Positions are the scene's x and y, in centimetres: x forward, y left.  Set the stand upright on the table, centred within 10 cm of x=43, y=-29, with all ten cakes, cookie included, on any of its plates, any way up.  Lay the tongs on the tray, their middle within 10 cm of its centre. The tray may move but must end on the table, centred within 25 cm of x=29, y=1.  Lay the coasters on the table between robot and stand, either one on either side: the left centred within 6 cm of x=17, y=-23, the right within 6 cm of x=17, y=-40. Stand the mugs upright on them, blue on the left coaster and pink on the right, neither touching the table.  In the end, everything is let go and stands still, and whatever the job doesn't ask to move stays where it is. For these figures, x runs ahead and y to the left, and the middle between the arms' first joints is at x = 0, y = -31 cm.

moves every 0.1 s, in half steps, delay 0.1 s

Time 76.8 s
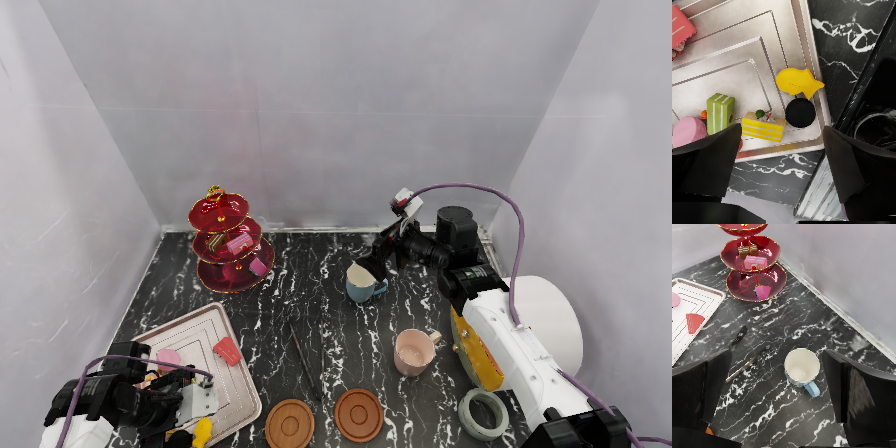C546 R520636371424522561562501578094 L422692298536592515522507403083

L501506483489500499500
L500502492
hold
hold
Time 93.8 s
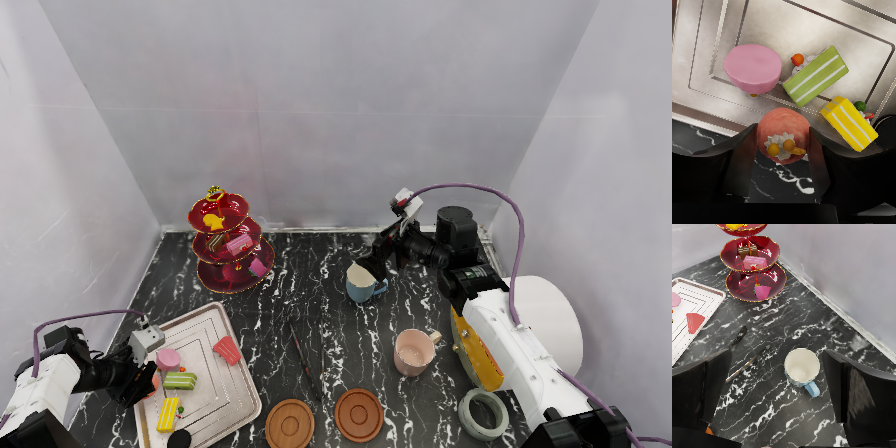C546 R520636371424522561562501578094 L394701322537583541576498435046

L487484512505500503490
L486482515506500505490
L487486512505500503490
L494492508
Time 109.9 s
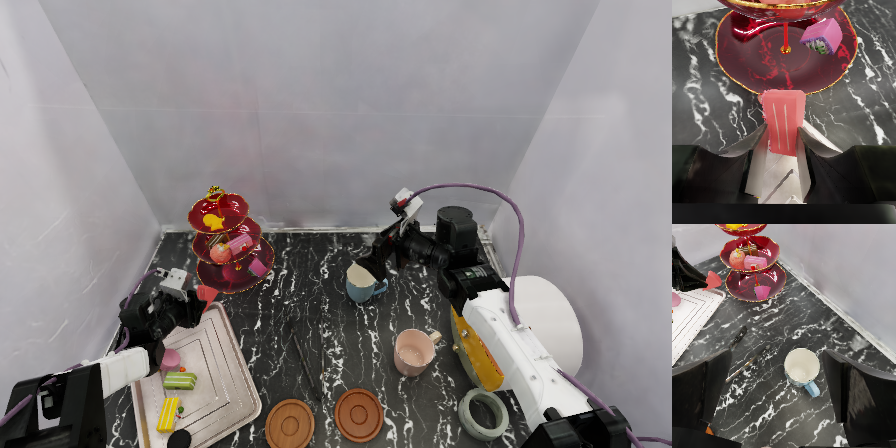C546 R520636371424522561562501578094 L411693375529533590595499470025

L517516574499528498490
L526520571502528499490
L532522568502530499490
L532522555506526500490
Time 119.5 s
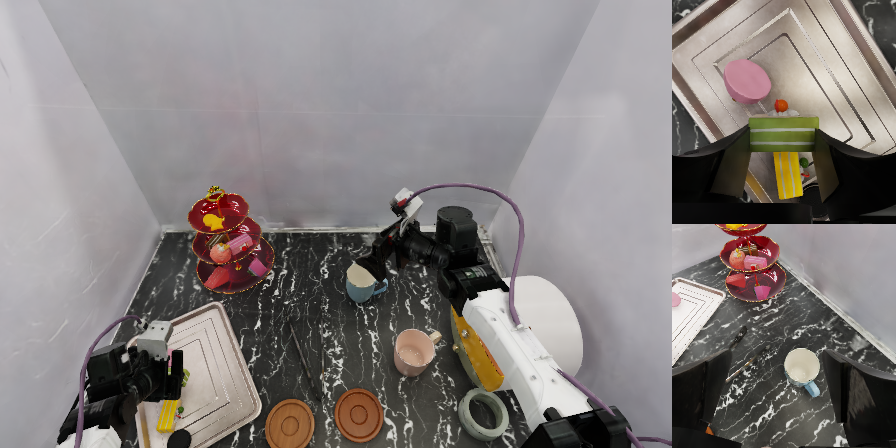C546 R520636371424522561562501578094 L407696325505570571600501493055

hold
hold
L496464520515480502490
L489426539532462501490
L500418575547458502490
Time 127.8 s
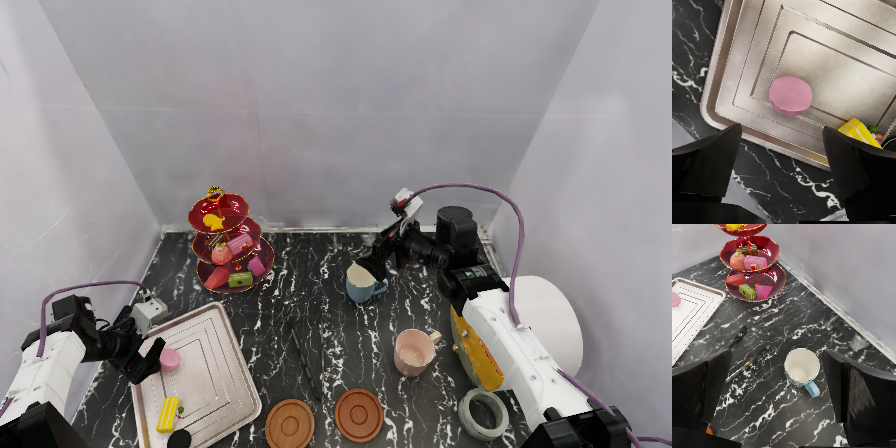C546 R520636371424522561562501578094 L393693334533583545579502438083

L506500494
hold
hold
hold
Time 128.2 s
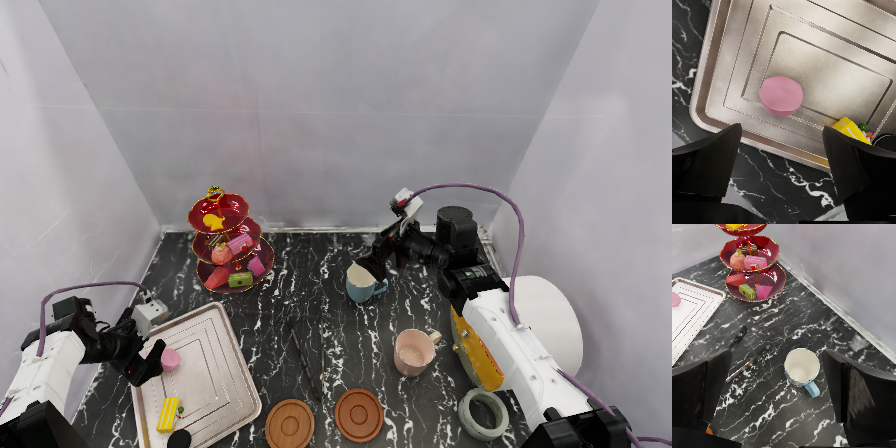C546 R520636371424522561562501578094 L394693333535583544578500438083

L497500503
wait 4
L501518525505494503500
L507536548510490505500
L515556556510492505500
L526574549506494505500
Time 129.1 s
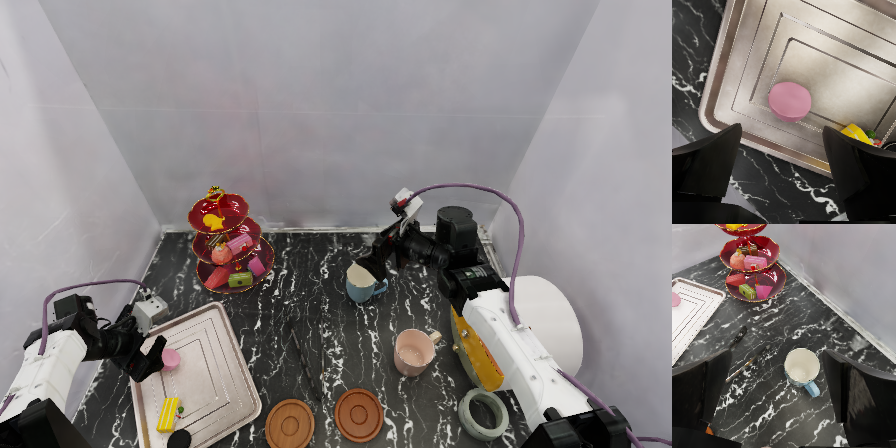C546 R520636371424522561562501578094 L395695338533581548579503439083

L519580521499496503500
L509578503
L503566491495496504500
L503558484494496502500
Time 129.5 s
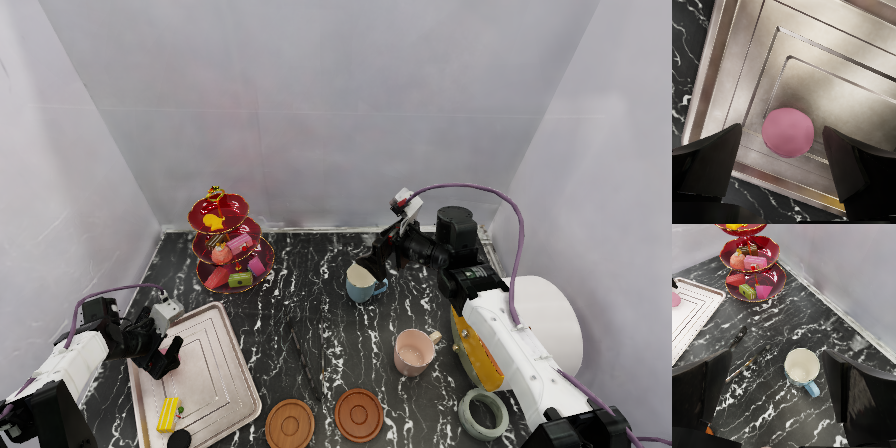C546 R520636371424522561562501578094 L398705340534581547579502439083

L499530490494498502460
L497508490494498502460
L497502490494498502460
L500500492494500502460
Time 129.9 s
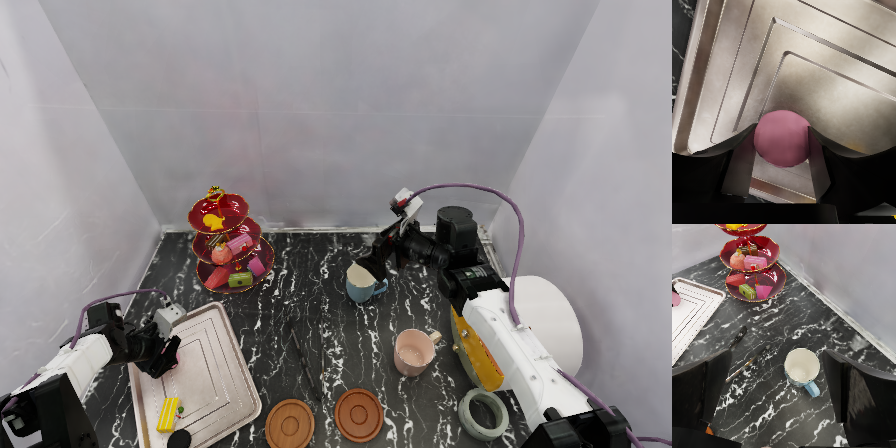C546 R520636371424522561562501578094 L398707339535582546580501439045

L500502494495500504460
L498502494497500503460
L498504494497500503460
L498504494
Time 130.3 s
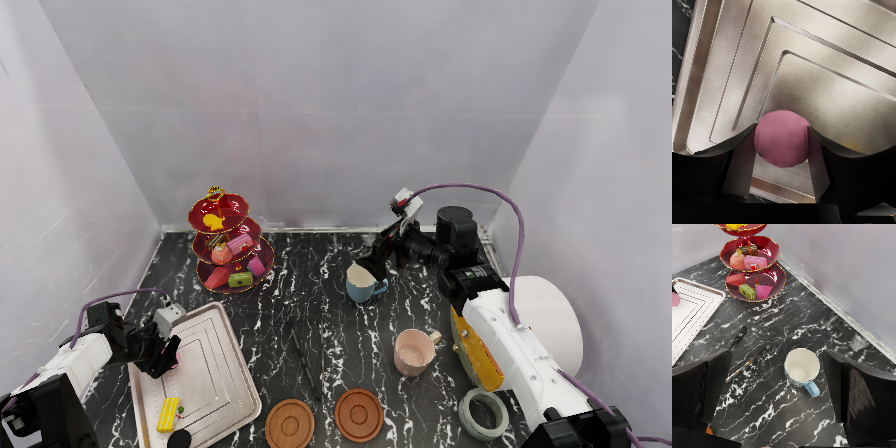C546 R520636371424522561562501578094 L398707339535582546580500440045

L498488492
L498470492
L495450491
L494434494
L495436491
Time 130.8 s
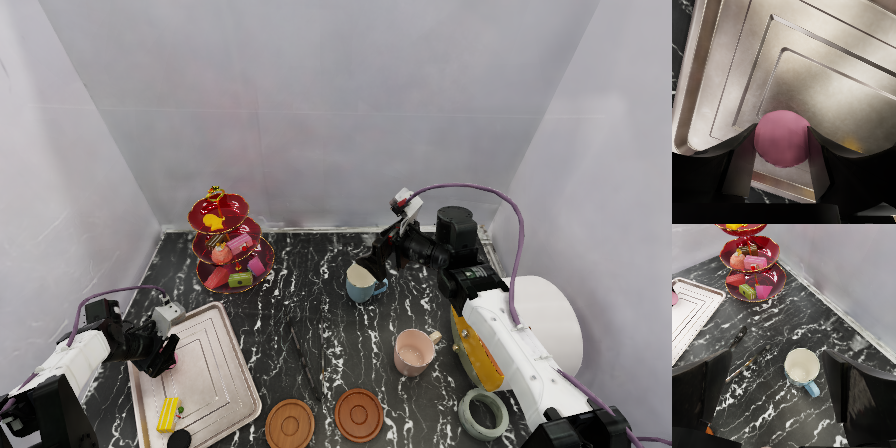C546 R520636371424522561562501578094 L398703339535583544580499440045

L496444489
L498466486
L498482486
L497488490
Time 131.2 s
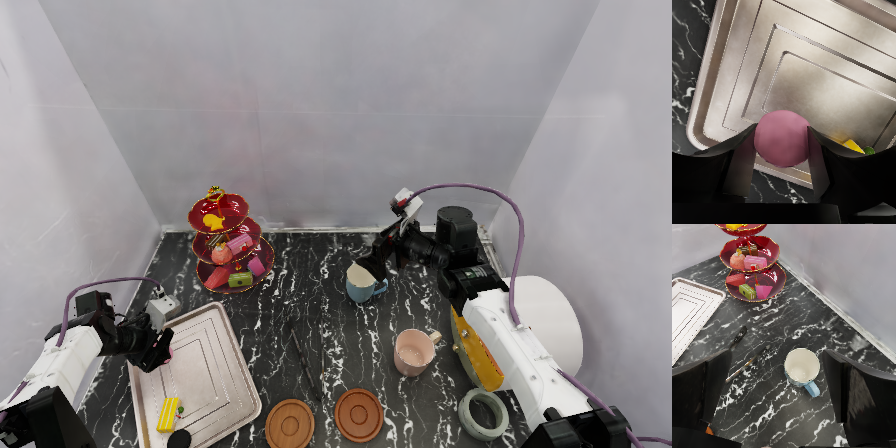C546 R520636371424522561562501578094 L398698338535583544579499439045

L496488495
L495488497
L496488499
L496488499
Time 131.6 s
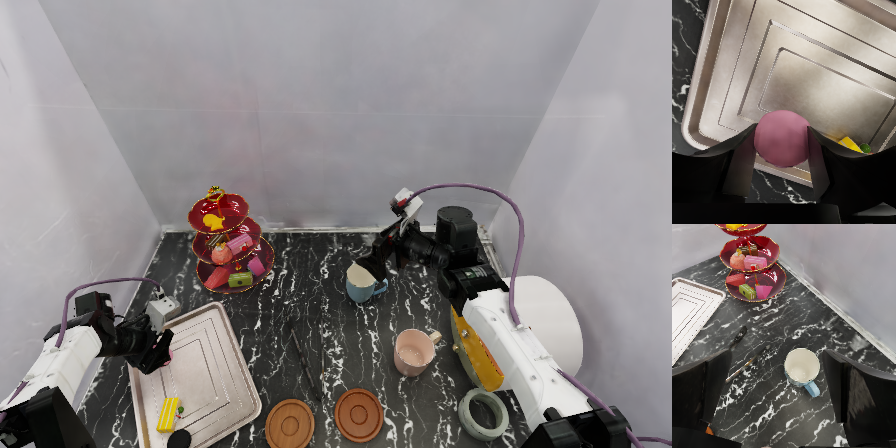C546 R520636371424522561562501578094 L398697337535583543580499439045

L496492501
hold
hold
hold
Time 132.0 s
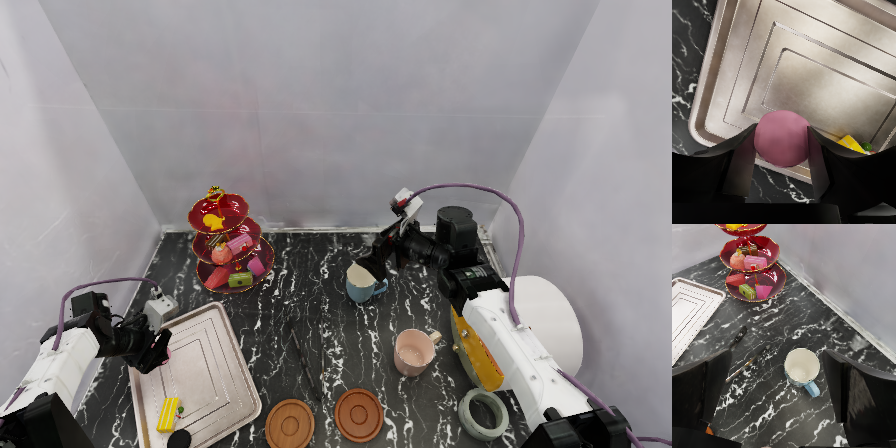C546 R520636371424522561562501578094 L397696337534583545580500439045

hold
L494488554524500490490
L488476609548500481490
L485464641564500472490
L487456655571502465490
L494456636564502463490
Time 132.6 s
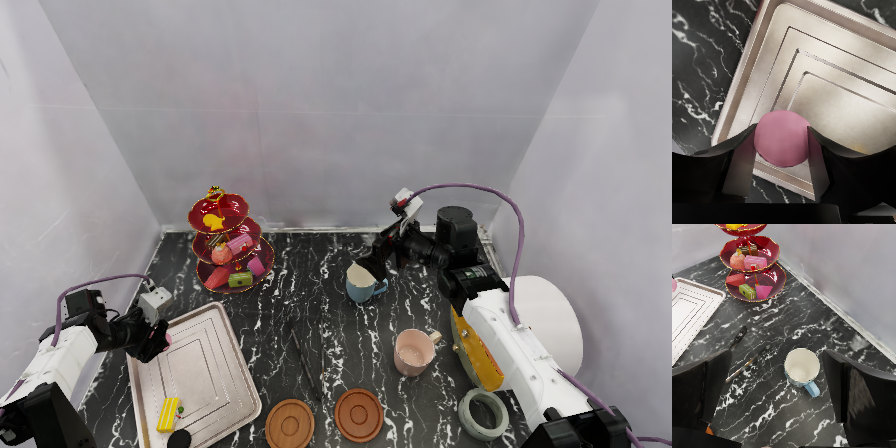C546 R520636371424522561562501578094 L394695350539570560581506441045

L500456620558504465490
L505464597548504466490
L510474581542504468490
L513482567537504470490
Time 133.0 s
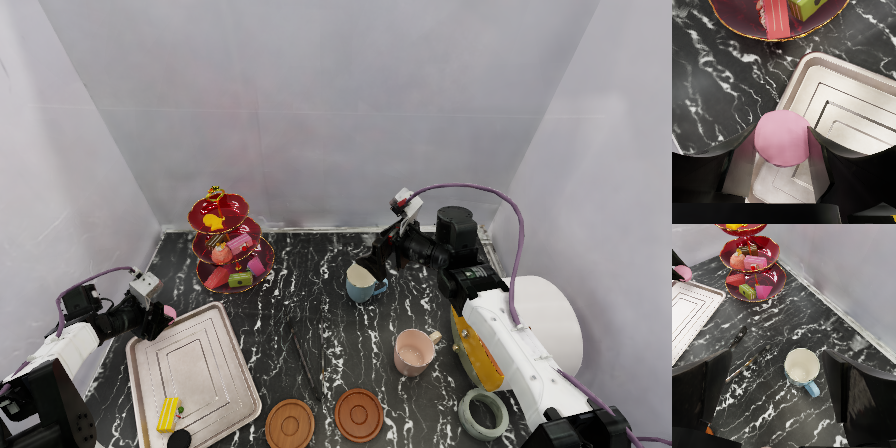C546 R520636371424522561562501578094 L393691364546549574582507444045

L515490556533504471490
L517496547527506473490
L518494545525506473490
L518490545526506475490
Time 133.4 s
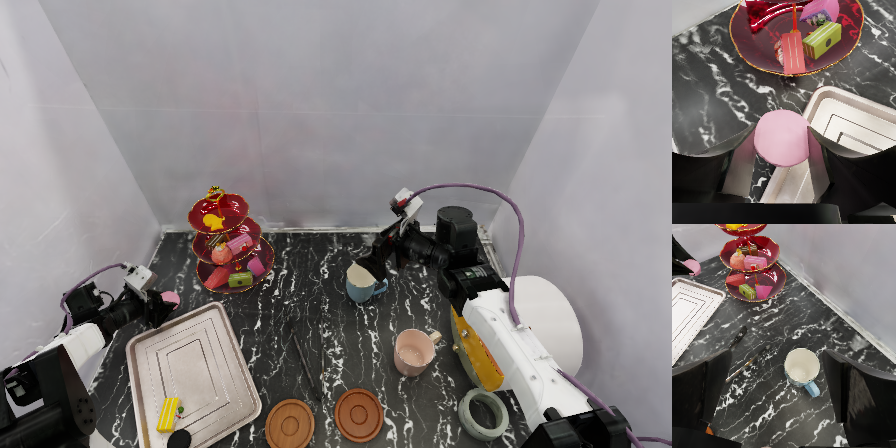C546 R520636371424522561562501578094 L393690373550534580583506445045

L520490544524506478490
L517486547523506480490
L516480552523506480490
L512482553519506481490
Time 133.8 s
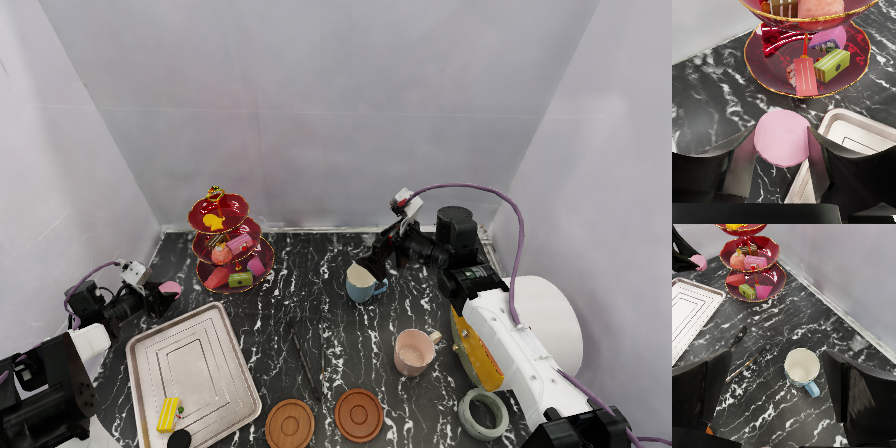C546 R520636371424522561562501578094 L392689379551522583585504447045

L513480557516508485490
L514484558508508487490
L515494554501506489490
L527510561493512490490
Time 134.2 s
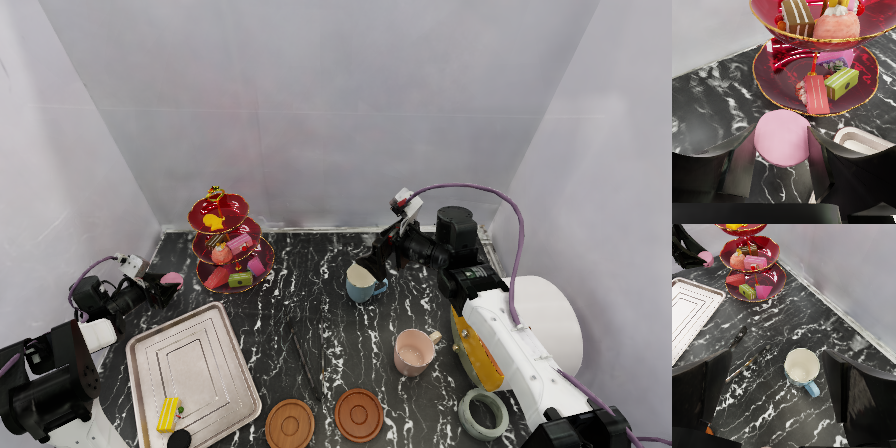C546 R520636371424522561562501578094 L391687387552515584585501447045

L537526566486518488490
L548534573486526490490
L557540570486530490490
L559540568491532492490
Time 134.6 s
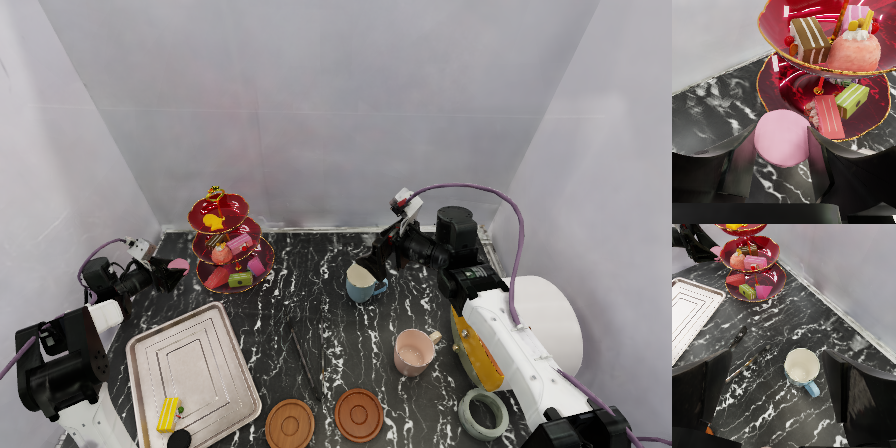C546 R520636371424522561562501578094 L394688399559516579580498440045

L559536568496532495490
L553544557502528499490
L548552546504524501490
L541558531504520501490
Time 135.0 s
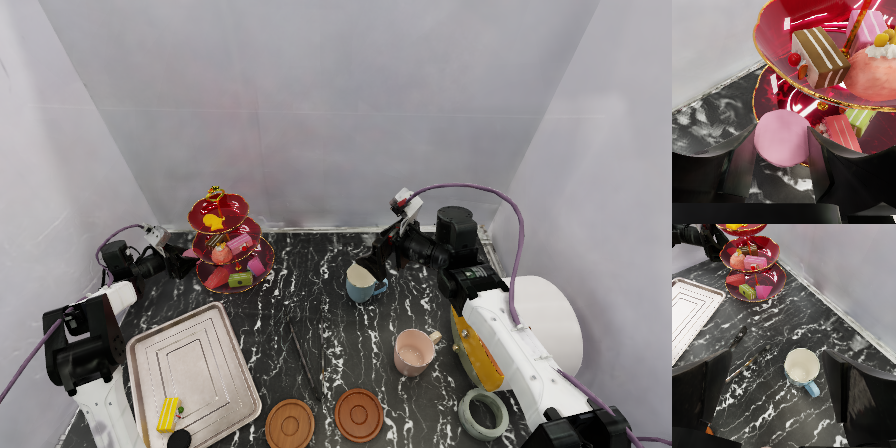C546 R520636371424522561562501578094 L399692410568515572573498431045

L535558525506518500490
L524534511504512501490
L515520502500506500490
L510516499498502501528
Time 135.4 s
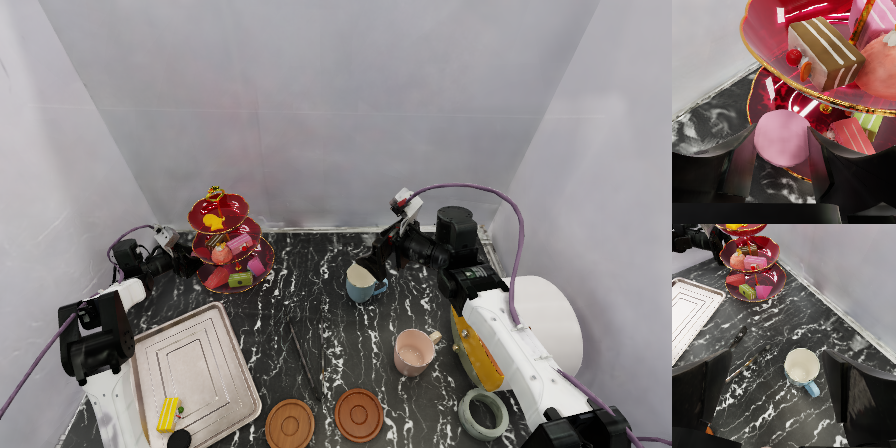C546 R520636371424522561562501578094 L402695413572513568569501427045

L510514499497502499528
L512512498497502499527
L512512498
L512512498
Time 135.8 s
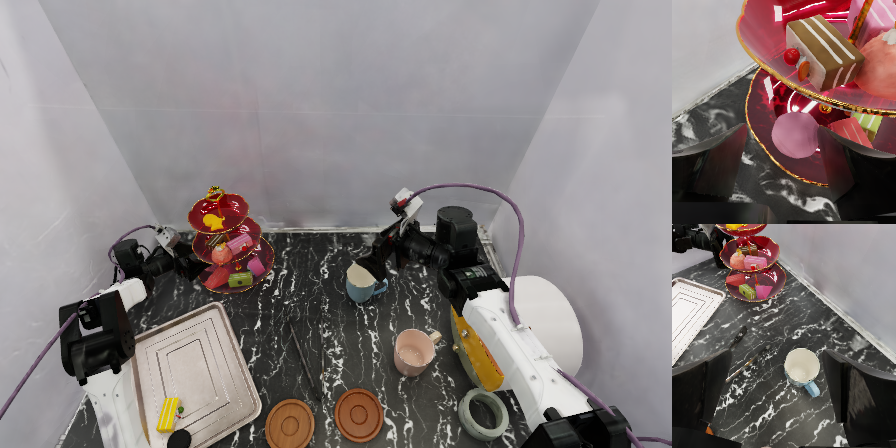C546 R520636371424522561562501578094 L402695413572514568569500427072

L512512498
L510512499
L508512498
L504512499
L506512498
L504510499
L504510499
L504510499
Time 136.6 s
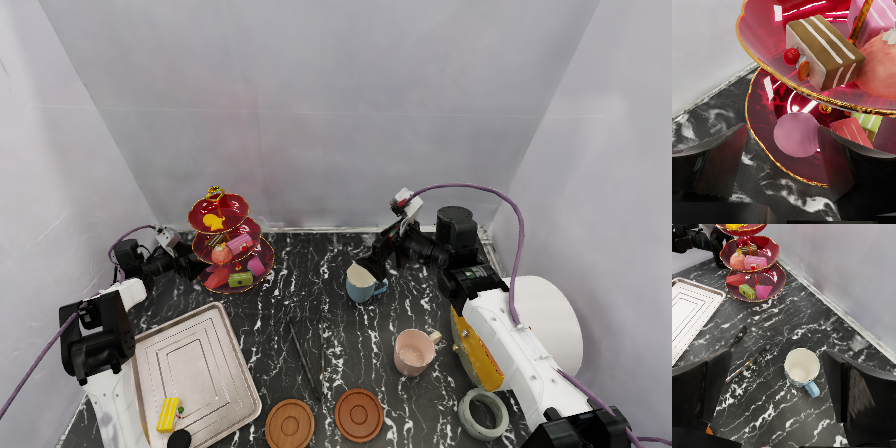C546 R520636371424522561562501578094 L402696413572514568569500427072

L504508499
L502504499
hold
hold
